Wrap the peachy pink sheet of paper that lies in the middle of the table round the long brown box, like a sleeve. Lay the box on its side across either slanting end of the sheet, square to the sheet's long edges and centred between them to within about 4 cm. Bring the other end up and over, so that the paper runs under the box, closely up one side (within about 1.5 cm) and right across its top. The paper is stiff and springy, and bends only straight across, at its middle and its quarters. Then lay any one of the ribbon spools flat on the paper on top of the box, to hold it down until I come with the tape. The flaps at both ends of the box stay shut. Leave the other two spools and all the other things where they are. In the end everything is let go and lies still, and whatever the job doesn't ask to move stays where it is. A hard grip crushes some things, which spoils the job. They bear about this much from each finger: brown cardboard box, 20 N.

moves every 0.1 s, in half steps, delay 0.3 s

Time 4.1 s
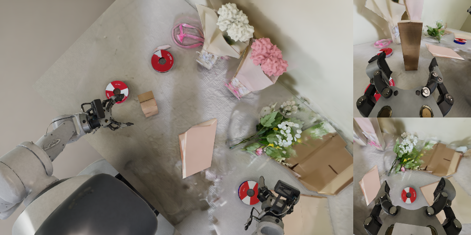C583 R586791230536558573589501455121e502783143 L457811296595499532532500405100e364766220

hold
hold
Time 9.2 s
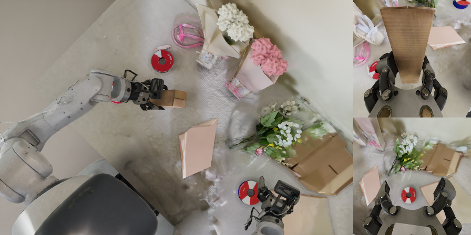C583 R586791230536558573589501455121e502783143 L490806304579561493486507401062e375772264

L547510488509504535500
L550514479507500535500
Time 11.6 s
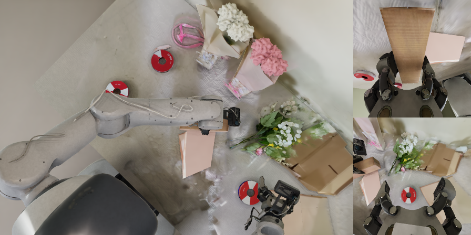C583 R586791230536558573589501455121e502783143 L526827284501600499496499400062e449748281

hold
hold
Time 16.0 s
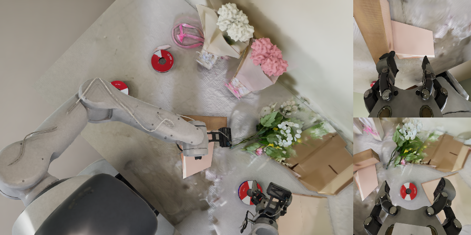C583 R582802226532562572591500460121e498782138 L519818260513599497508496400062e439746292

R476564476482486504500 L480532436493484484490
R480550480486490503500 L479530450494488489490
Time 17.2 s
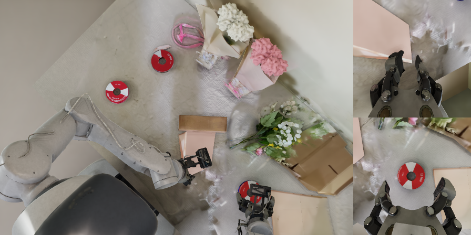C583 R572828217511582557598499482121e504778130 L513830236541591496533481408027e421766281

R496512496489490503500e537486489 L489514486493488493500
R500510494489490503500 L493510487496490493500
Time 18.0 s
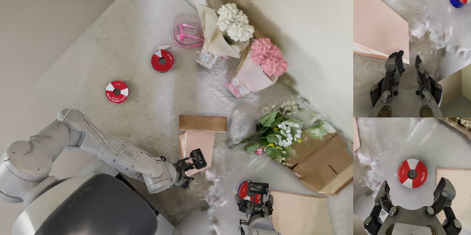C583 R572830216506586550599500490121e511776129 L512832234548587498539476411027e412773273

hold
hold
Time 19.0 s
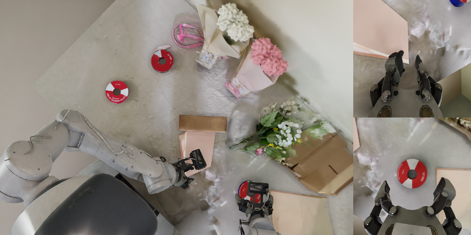C583 R572831216506586550599499489121e511776129 L512833234549587497539476411027e411774272

R501514504 L497518500
R503516503 L500516500
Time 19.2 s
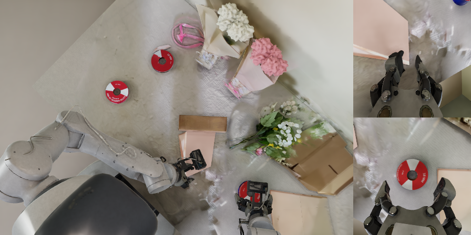C583 R571834217506586551599500489121e511776130 L512835234549587498538476411027e410775270

R501516504 L500516503
R499512504 L500514500e493510476
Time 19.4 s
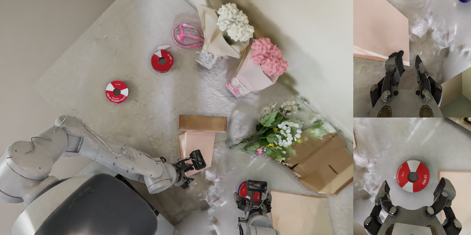C583 R571835217506586550599500489121e512776129 L512837233549587497538476411027e410776268

R499510504500498500487 L496512501e490510473
R500512503500498500487 L493512501
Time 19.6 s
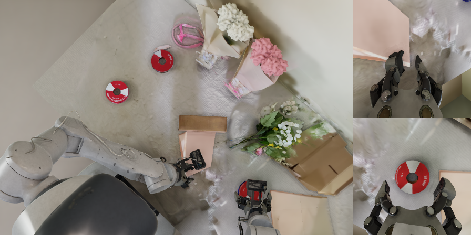C583 R572836217506586550599499489121e512776130 L512838233549587497539476411027e409776267

R500514503500500500491 L490512501
R500508503e511494497 L490512501
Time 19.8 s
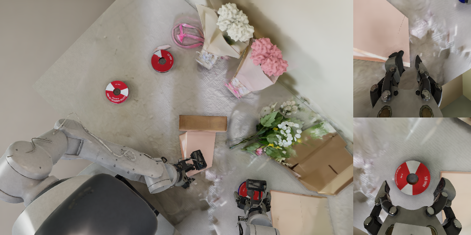C583 R571838218506586550599499490117e512776130 L513838233550587497538475411026e409777265

R500504503499500501461e511494494 L490512501500498506474
R501502499497498500462 L490512501500498506474e496504487
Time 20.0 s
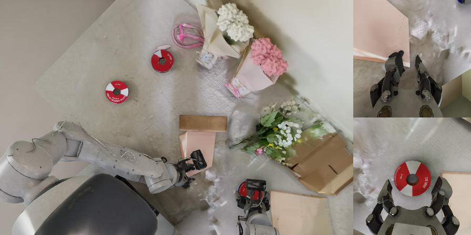C583 R572839218506586550599499490110e512776130 L513838233550587497538475411026e408777264

R500500500500500500474 L493510499500500503485e494504489
R501500499500500500476 L494508500499500501493
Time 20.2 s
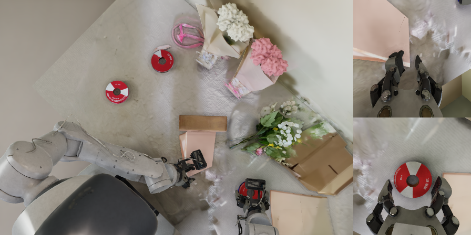C583 R571839218506586550599499490097e513776130 L513838234550587498539476411015e408777263

R501500499500500500476 L494506500500500503493
R501500499500500500476 L494506500500500503493
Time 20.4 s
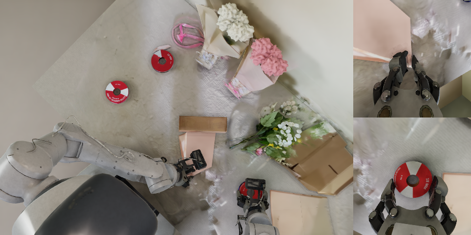C583 R571839218506586550599500490095e513776130 L513838234549587498539476411008e408778263

L494506500
L494506500
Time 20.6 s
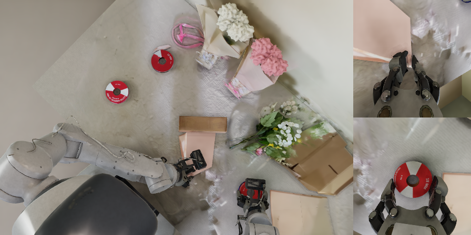C583 R571839218506586550599499490095e513776130 L513838233549587498539475411008e408778263

L494506500
L494506500
L494506500
L494506500
L494506500
L494506500
L494506500
L494506500
L494506500
L494506500
L494506500
R499492501 L494492503496500501493
R497482503 L494478506491500503493
R484474515500498500490 L500452517486500500493
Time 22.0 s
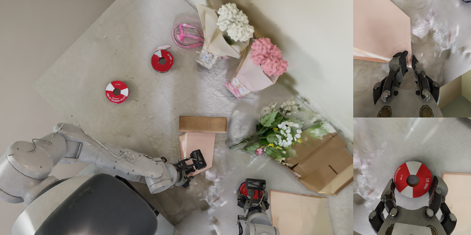C583 R572839218506586550599500490095e513776130 L513839233549587498539475411008e408778263

R471472525 L510428527483500497493
R470478527501496499490 L512436530487498496493e493498504
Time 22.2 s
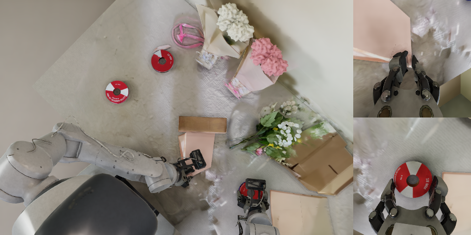C583 R571838218505587550599500490095e513776130 L511838233547588494540473412008e407777264

R460484536503494500490 L512440533487498496493e493500501
R447490543 L507440533482498498493
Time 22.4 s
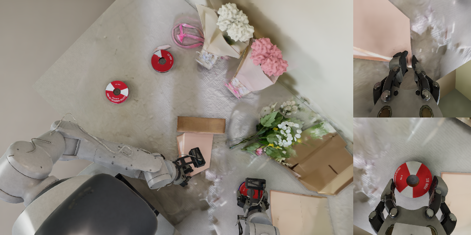C583 R570836219506587549599499490095e513776130 L510834234546588489539469414008e406777265

R441490549501494501490 L509436541484498498493
R441488552501492501490 L511442551487498496493
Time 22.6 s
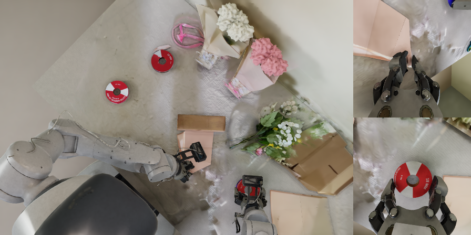C583 R566834222505587550600499491095e512777131 L511827237547587484539463416008e405776267

R443488553501494499490 L509444552486500497493
R441486554501494499490 L508448557486498497493
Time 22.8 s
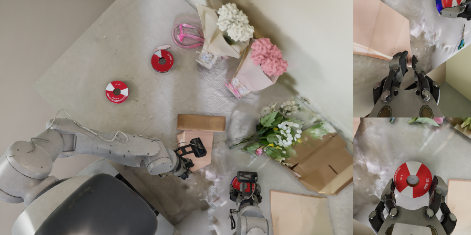C583 R562834226504587550600499492095e511777132 L511823239546586479540459418008e405776268

R439488552501492501490 L512450561487498496493
R440488553503492500490 L508458565487498498493
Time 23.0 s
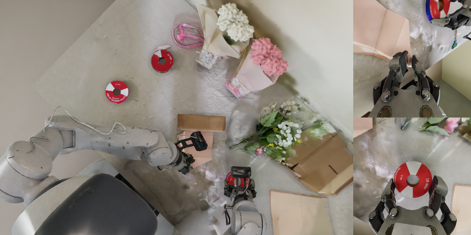C583 R557833230503587549600499494095e510778134 L511818243546585474540454421008e405775270

R441488552503492500490 L508460568487498498493
R439486554501492501490 L508468571484498498493e502476542
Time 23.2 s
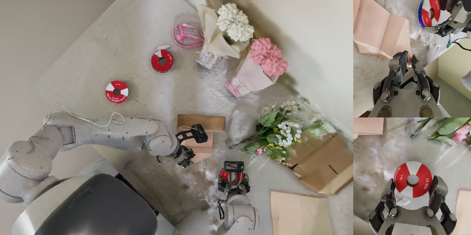C583 R551832235502587549600499496095e508780136 L511813247546583468539449424008e405774273

R440486553501492501490 L508476574484496498493e504472547
R443486553503490500490e505504526 L508480576487496498493
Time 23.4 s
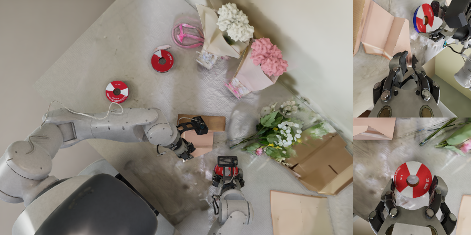C583 R544831240501587550600499500095e507781139 L512808254546580463539444427008e406772276

R443488550503490500490e511504526 L508490574484498498493
R444488549501488499490 L508500579480498500493
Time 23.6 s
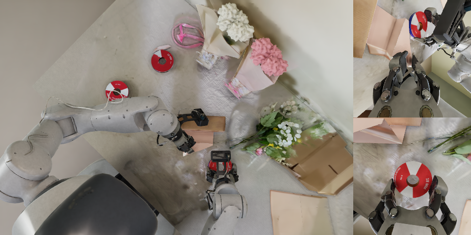C583 R540831244500587549600499501095e506782142 L512807259546578458540439431008e406770279

R454490539500490500490 L506502567483496500493e511472534
R460490539501488501490 L508510557484498498493e514472534
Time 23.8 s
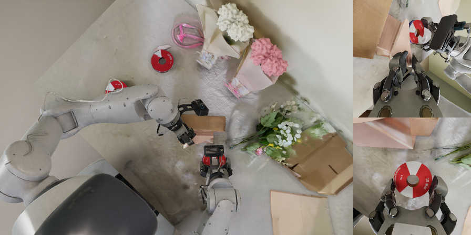C583 R534830249498587550600500504095e506783144 L512805265546575454540435435008e406768282

R461492541501488499490 L504526558483500500493
R468492542501490499490 L502532548482498501493
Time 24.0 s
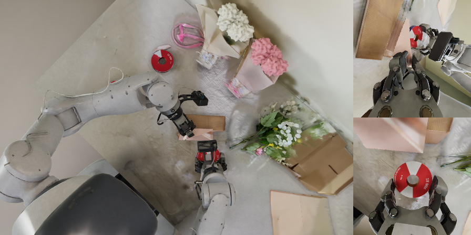C583 R529829253496587550600499508095e507783147 L512806272546572448540431440008e408767284

R478494538501494501490e518498530 L507528533486498500493
R493494532e522496526 L508524520489498500493e522484514
